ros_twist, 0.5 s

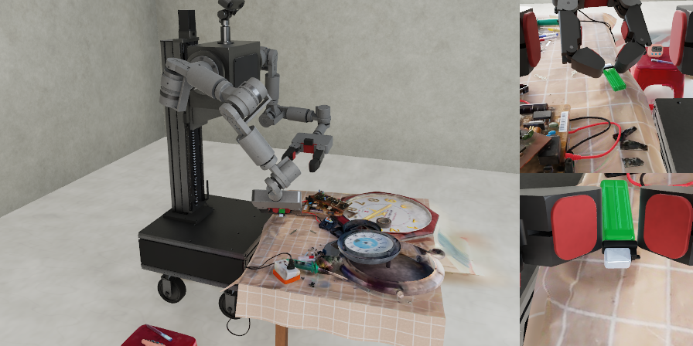R 370 -126 45, -21 80 -57, 97 25 1, 2. L 384 53 186, 0 -99 -17, -100 1 -5, 106. Base. Camera 953 -1813 861, -35 87 -34, 93 37 0

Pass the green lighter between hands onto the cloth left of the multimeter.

right_twist: {linear: {x: 0.007, y: -0.009, z: 0.087}, angular: {x: 0.00, y: -0.01, z: 0.00}}
right_gripper: {position: 0.000}
left_twist: {linear: {x: 0.000, y: 0.000, z: 0.000}, angular: {x: 0.00, y: 0.00, z: 0.00}}
left_gripper: {position: 0.106}
cmd_vel: {linear: {x: 0.000, y: 0.000}, angular: {z: 0.000}}
